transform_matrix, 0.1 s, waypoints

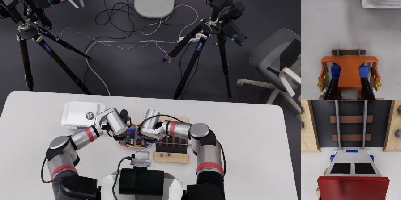R 331 -10 93, 0 0 -100, -100 3 0, 46. L 335 152 102, 0 0 -100, 100 -3 0, 32. Camera 46 -34 1358, 37 2 -93, 5 -100 -1
right matrix: -0.030 -1.000 -0.001 0.331 -1.000 0.030 -0.002 -0.010 0.002 0.001 -1.000 0.093; gripper: 0.046
left matrix: 0.032 0.999 0.002 0.335 0.999 -0.032 0.002 0.152 0.002 0.002 -1.000 0.102; gripper: 0.032

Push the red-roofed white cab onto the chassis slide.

right matrix: -0.031 -1.000 0.000 0.331 -1.000 0.031 -0.002 0.000 0.002 0.000 -1.000 0.093; gripper: 0.000
left matrix: 0.028 1.000 -0.002 0.336 1.000 -0.028 0.003 0.152 0.003 -0.002 -1.000 0.103; gripper: 0.021
